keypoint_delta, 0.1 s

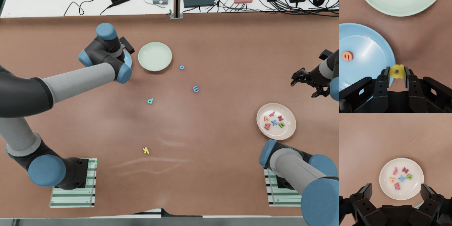R 554 791 380, -1 100 0, 82 0 -58, 85. L -270 954 593, 0 100 1, 61 0 -79, 24. Camera 1046, -2 94 33, 100 2 0

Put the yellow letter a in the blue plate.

R500500500504500497496500503 L414527554486499518512500478
